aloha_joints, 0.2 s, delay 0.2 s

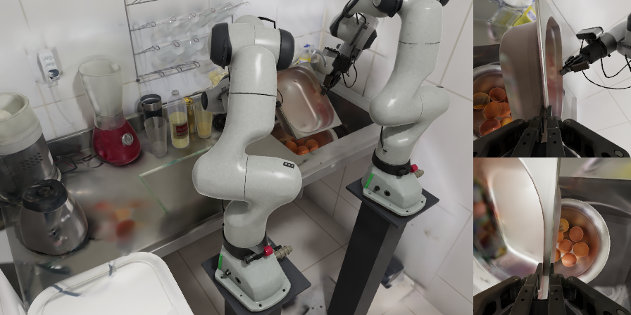R joints -16 13 -13 -128 36 127 -71, 481 -463 134, 11 43 -89, 30 -87 -39, 13. L joints -40 34 11 -113 -104 115 89, 490 -202 150, -7 -95 -31, -59 -21 78, 5. Camera -529 694 962, 64 -44 -63, -56 -83 1
[-0.693, 0.585, 0.188, -1.978, -1.820, 2.005, 1.553, 0.06, -0.282, 0.223, -0.229, -2.241, 0.631, 2.213, -1.237, 0.15]

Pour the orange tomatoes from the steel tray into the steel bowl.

[-0.624, 0.467, 0.205, -2.163, -1.668, 1.857, 1.347, 0.01, -0.194, 0.080, -0.220, -2.327, 0.429, 2.092, -0.899, 0.01]
